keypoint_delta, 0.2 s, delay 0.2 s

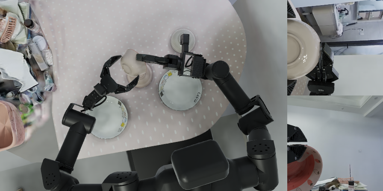R -19 1277 201, -97 -20 12, -20 98 2, 7. L -44 1315 183, 74 3 67, 67 4 -74, 108. Camera 1540, 0 100 4, 100 0 0

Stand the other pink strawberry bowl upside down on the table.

R500500500499507500501494500 L502499501479499525522501476
